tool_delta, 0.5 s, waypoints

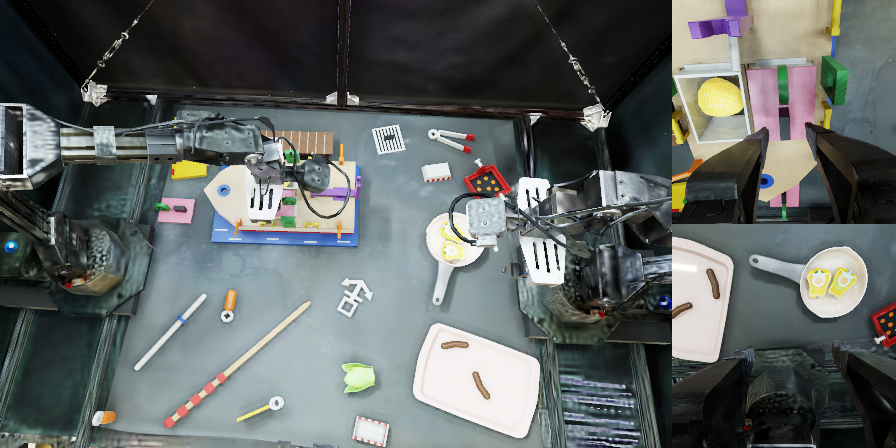R 270 665 206, -16 99 2, 4 -1 100, 61. L -126 783 347, 1 100 5, -3 5 -100, 28. Camera 899, 0 94 35, 100 0 0

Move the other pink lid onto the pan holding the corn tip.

R500500500500500500501 L500499513500499499499
